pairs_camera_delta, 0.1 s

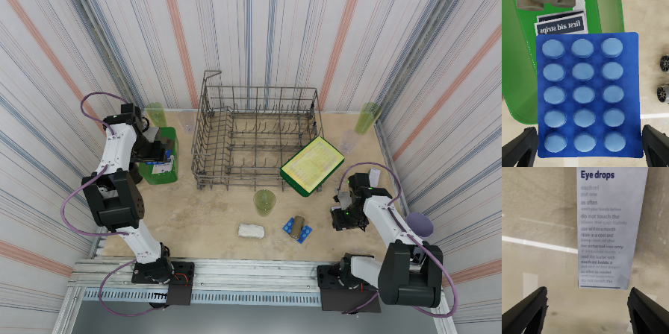R 324 205 934, -4 50 87, 99 -10 11, 56. L -346 -25 951, 6 38 92, 100 0 -6, 72. Camera 952, 0 -54 -84

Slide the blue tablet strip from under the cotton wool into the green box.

R: position x=+6 y=-16 z=-5 rotation rx=+2.9 ry=+1.1 rz=-1.2 grip=+1 | L: position x=-13 y=-9 z=+10 rotation rx=-0.9 ry=-4.0 rz=-3.3 grip=-5
